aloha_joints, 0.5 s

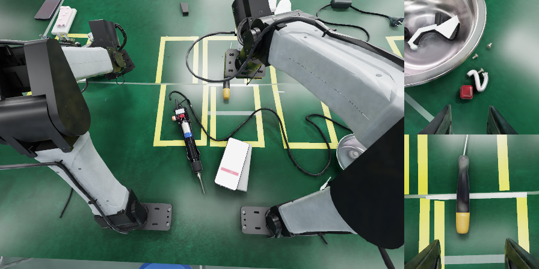R joints 18 100 80 -41 7 16, 418 -89 153, 49 2 -87, 0 -100 -3, 56. L joints 11 120 78 -6 -17 -18, 513 346 63, 58 40 -71, 57 -82 0, 31. Camera 53 4 559, 36 3 -93, 3 -100 -2
[0.186, 2.093, 1.357, -0.099, -0.291, -0.311, 0.31, 0.310, 1.739, 1.398, -0.723, 0.129, 0.285, 0.57]

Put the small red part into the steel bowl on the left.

[0.183, 2.073, 1.327, -0.093, -0.300, -0.314, 0.32, 0.310, 1.739, 1.398, -0.723, 0.129, 0.285, 0.57]
